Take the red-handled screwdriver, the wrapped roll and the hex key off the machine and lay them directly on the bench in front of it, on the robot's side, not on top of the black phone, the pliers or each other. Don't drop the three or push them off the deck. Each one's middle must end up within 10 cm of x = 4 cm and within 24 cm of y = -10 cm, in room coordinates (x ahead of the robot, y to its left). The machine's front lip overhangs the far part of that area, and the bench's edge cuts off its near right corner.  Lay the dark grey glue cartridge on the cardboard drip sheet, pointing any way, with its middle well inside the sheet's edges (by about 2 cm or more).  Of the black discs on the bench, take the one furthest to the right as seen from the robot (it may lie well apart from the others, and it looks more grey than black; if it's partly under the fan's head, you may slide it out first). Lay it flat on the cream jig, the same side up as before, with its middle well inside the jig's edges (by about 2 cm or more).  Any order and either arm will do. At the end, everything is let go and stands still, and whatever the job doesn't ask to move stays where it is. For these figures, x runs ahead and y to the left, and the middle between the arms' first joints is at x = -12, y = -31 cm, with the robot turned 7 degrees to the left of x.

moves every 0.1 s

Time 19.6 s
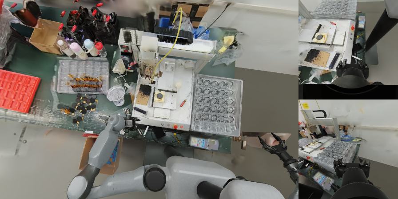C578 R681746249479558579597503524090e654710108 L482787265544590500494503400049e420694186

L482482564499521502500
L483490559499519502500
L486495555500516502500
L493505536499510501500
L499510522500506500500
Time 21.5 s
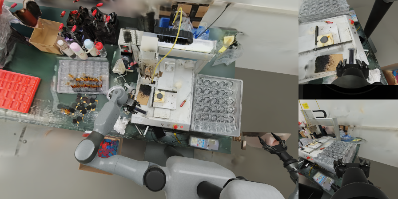C578 R681746249479558579597503524090e654710108 L480794289539591484462500407049e423696222

L503513497
L501507498500501500460
L500502499500501500460
L500500500500500500462
L500500500500500500475
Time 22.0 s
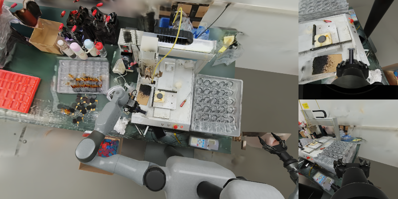C578 R681746249479558579597503524090e654710108 L481796289538591483461499408026e423697223

L500500500500500500475
L500500500500500500475
L498489501
L497478502
L497472505
L497474505
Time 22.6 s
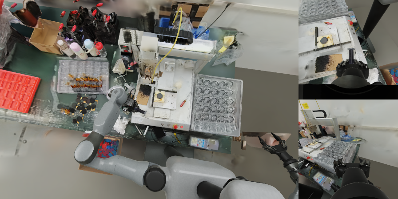C578 R681746249479558579597503524090e654710108 L479789289538591482461498408026e422696221

L499484504
L501493503
L501497501
L502497500
L502497501
L501497501
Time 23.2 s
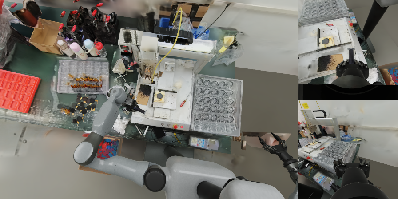C578 R681746249479558579597503524090e654710108 L479787289538591483461499408026e422696221

hold
hold
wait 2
L502496504500496500490
L503492507500493499490
L504497514501488499490
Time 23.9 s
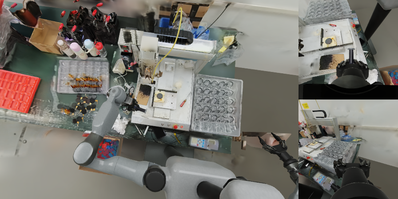C578 R681746249479558579597503524090e654710108 L479785291540591485466499406026e422696220

L504504520501483500490
L507509524501480500490
L511513527501478501490
L509509522500479501490
L506503516500480500490
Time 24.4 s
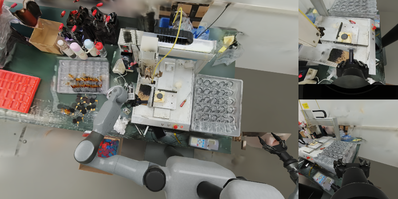C578 R681746249479558579597503524090e654710108 L484787305542591505507502400026e422696222

L504500513499482500490
L504499511499483500490
L504500511500485500490
L503501508500486500490
L502504507499487500490
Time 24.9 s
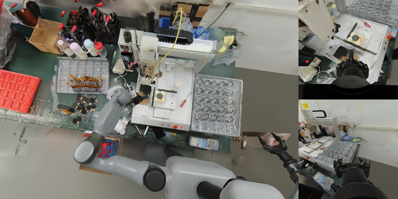C578 R681746249479558579597503524090e654710108 L485787311539591517536502407026e422696222

L502506507499489499490
L502511506499491500490
L501515505499491500490
L502517502500495500490
L500519499499498501490
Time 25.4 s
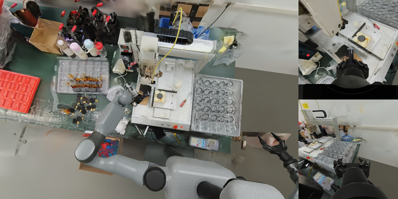C578 R681746249479558579597503524090e654710108 L486792314537590522549501413026e423696223

L500513498499499500521e502495506
L499506499499499500521e501494504
L497501501500500501518
L499501501500500501506
L499502499
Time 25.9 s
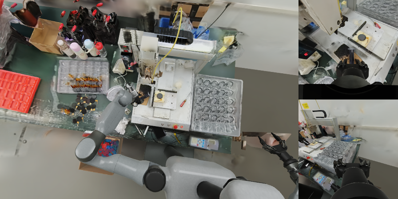C578 R681746249479558579597503524090e654710108 L486794314537590522550500413045e423695224

L499502499
hold
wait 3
L500490499
L499480499501500499500
L508467500504498493495
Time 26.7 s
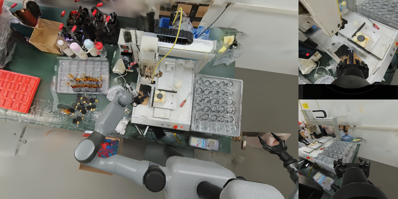C578 R681746249479558579597503524090e654710108 L486789313538590523551500414045e422695222

L516461499506495489495
L532469499509493485500
L543479499511492483500
L551491492505491487500
L555498489499490490500
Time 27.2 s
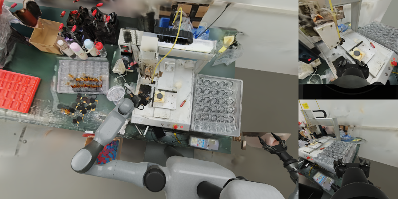C578 R681746249479558579597503524090e654710108 L501777315551575541563499422041e420695212

L559499488496492494500
L557502487493492497500
L555501487491493498500
L552501488491494499500
L548501490491495502500
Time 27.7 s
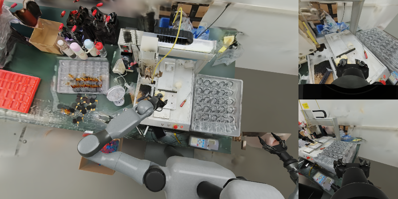C578 R681746249479558579597503524090e654710108 L532778310548578540576486436041e427695233

L547501489491496504500e527488553
L546500489492497506500e534482556
L542501489493498509500
L538502489493500512500
L534501490494501515500
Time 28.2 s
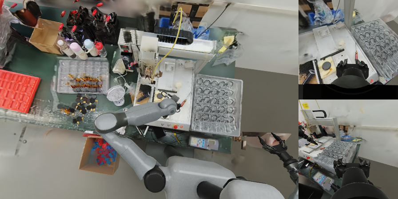C578 R681746249479558579597503524090e654710108 L551780304535589529580488442041e443689258

L532503493495500515500e567464548
L531508494495500515500e572463541
L517514502497500511500
L511517505498499505500
L502513503499498503500e516497506
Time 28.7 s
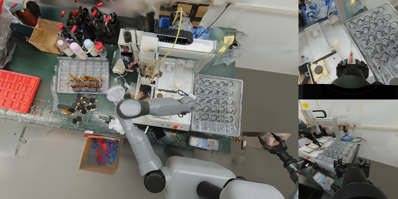C578 R681746249479558579597503524090e654710108 L564785301515596521581500442041e471679276

L501505500e508494502
hold
hold
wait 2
L503509503499502499500
L504518505499504499500
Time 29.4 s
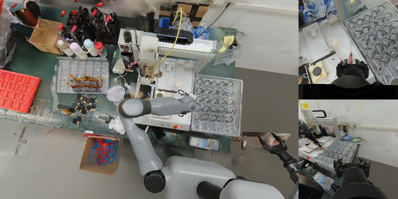C578 R681746249479558579597503524090e654710108 L565787302516596521580500440041e473678277

L502522504499503500500
L501521502e514495504
L500517502e516488504
L498513504
L498507503501501501460
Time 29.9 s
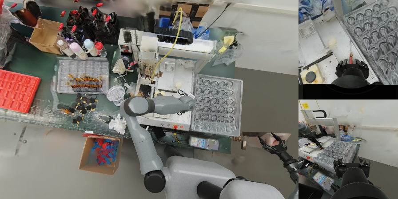C578 R681746249479558579597503524090e654710108 L566795303516597520579499439035e478678279

L499503500500501500460
L499501500500500500471
L499501500500500500483e502497500
L499501500500500500483
L499501500500500501483
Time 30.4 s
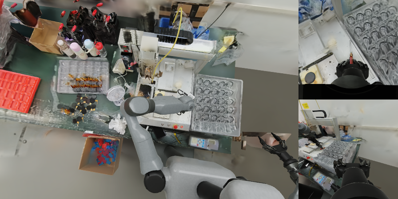C578 R681746249479558579597503524090e654710108 L566796304517597520579499438018e478677279

L498490499
L498478498
L499472498
L500473498e501470492
L500484498e504476495
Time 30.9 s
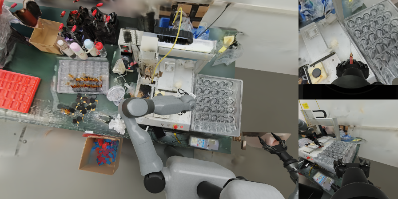C578 R681746249479558579597503524090e654710108 L565786303516597520579499439018e477670277

L500494501
L500501498
L501500498
L501500498
L501500498
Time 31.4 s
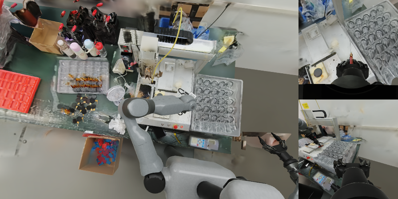C578 R681746249479558579597503524090e654710108 L565786303516597520579500439018e478668277

hold
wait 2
L495492496500503500490
L489484491499506499490
L473483481498511499490
L462487471497516500490e464476473
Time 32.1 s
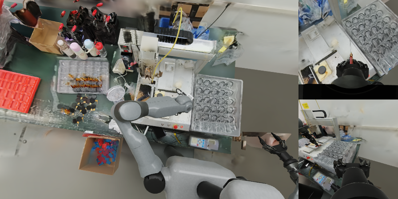C578 R681746249479558579597503524090e654710108 L558781296520597515570497429018e468664271

L455493463496519500490e465473468
L450496463497521501490
L449501462496520501490
L450502462496519501490
L449504463497519501490e474485466
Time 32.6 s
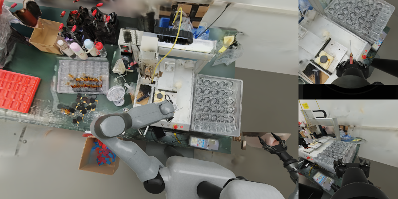C578 R681746249479558579597503524090e654710108 L534780277523597501538492408018e453653254

L450505462497519501490e477486466
L450509463497519502490
L451512465497518501490
L450518466498517500490
L449524467499517500490e497487482
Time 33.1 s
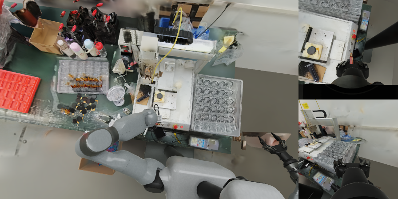C578 R681746249479558579597503524090e654710108 L509786260520597491503490401018e443649239

L450532470500514500490e500493491
L449538475501512500490
L452542477501510498490
L450544480502510498490
L448544482502509498490
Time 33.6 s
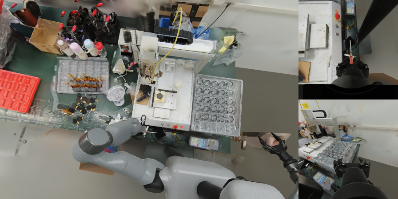C578 R681746249479558579597503524090e654710108 L485806248521597490479495402018e439653236

L447543483502509498490
L451542487502507498490
L457541489502506498490e480533493
L470535493502504499490e481532491
L481530496
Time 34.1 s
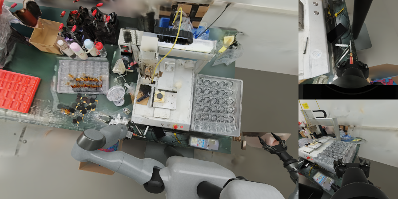C578 R681746249479558579597503524090e654710108 L466825242524597491467499405018e432666235

L491523500
L494519501501501500490
L497510502501501500517
L498504500500500500517
L499501502500500500515
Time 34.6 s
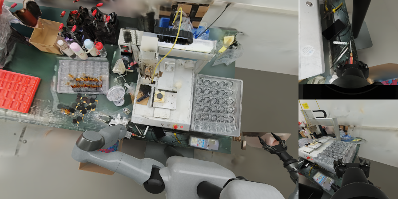C578 R681746249479558579597503524090e654710108 L465831242525597491466500406031e429673233

L499501501500500500505
hold
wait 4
L500489500
L500479501
L504464505498501497483
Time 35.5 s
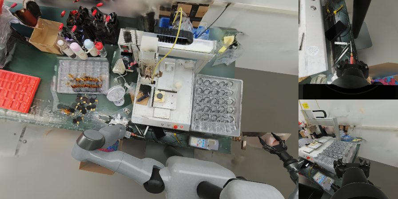C578 R681746249479558579597503524090e654710108 L464827243525597491467500406033e431669234

L507454506497501494483
L510447515497502492488
L516445517495502490500
L519450529497502491500
L519456538499502494500
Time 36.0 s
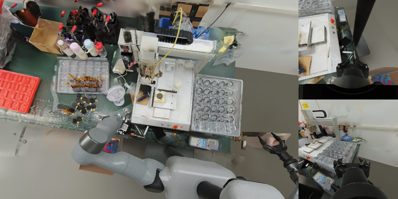C578 R681746249479558579597503524090e654710108 L473800252541590483464498407017e442648236

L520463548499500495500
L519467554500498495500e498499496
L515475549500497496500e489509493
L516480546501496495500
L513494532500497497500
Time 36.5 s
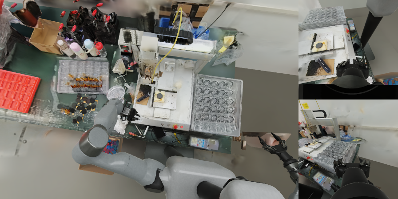C578 R681746249479558579597503524090e654710108 L483786275549585484468500405017e442648236

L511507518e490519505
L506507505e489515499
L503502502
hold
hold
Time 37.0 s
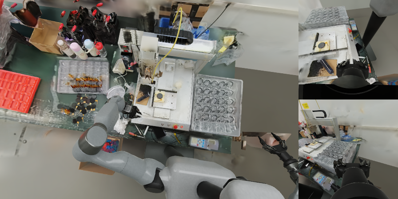C578 R681746249479558579597503524090e654710108 L485788278550585484469500405017e440652237

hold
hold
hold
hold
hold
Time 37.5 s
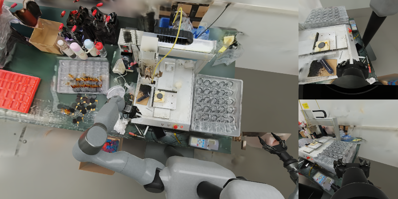C578 R681746249479558579597503524090e654710108 L485788278550585484469500405017e440653238

hold
L506501510500503499500
L512502520500506499500
L519502533501508499500e506518525
L522503539501511500500e511522531
L523510527501508499500
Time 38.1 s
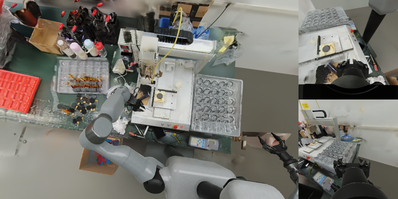C578 R681746249479558579597503524090e654710108 L492790290548585477456501410017e443659247

L524517512501504499500
L515519499
L509515497e498514505
L503510498e494512500
L503506499
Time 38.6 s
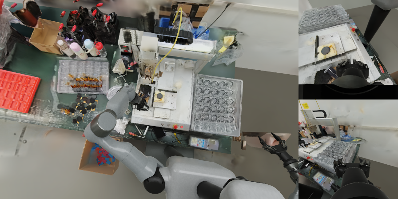C578 R681746249479558579597503524090e654710108 L498797291548585476454501411017e445665253

L502505500
L501505500
L500504500500500500483
L500504499499500501484e497505499
L499502499499500501492e497505499
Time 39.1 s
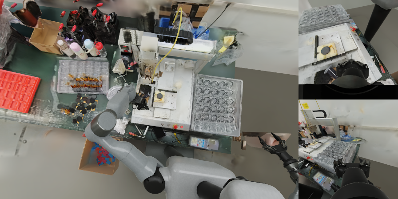C578 R681746249479558579597503524090e654710108 L498798291548585476454501411004e444666253

hold
L499502499
L499502499
L497490500
L495479501
L496473504
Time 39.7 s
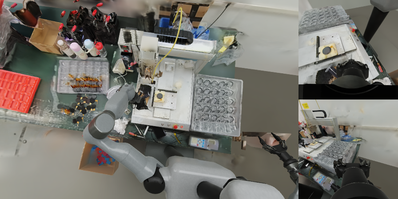C578 R681746249479558579597503524090e654710108 L497793291547585476454500411004e443665251

L495474504e489494483
L497485502e491499488
L502494502
L502498500
L502498500
L502498500
L502498500
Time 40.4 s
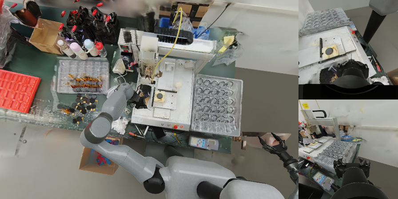C578 R681746249479558579597503524090e654710108 L496788292547585476454500411004e440664246

hold
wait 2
L499495491
L497490481
L498492464
L501495452
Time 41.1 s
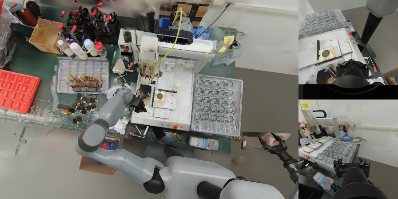C578 R681746249479558579597503524090e654710108 L495785283547585477454501411004e435663237

L505505442499499499497e470516452
L506514439500498499497e471522450
L507523438500497499497
L507527441500497500497
L506534444499496500497
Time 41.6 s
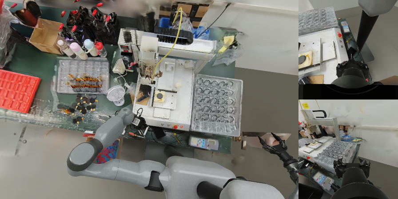C578 R681746249479558579597503524090e654710108 L497796255548586481459502409004e425669219

L506540447499496500497
L508547455498496500497
L510552460497496499497
L509550471498496498497
L504547480498496499497
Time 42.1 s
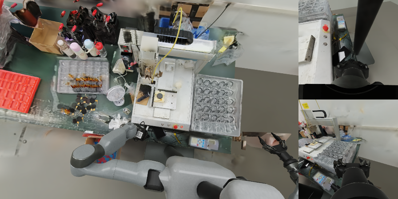C578 R681746249479558579597503524090e654710108 L501820237550585483465502406004e421686214

L502538488498497500497
L500530494
L499522499
L498518499
L498510501500499500514
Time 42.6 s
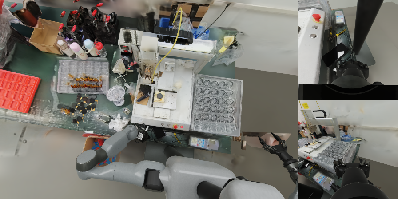C578 R681746249479558579597503524090e654710108 L502832234550585483466501406004e420704206

L498503500500499500511
L499501499500500500508
L499501498
L500501498
L500501498
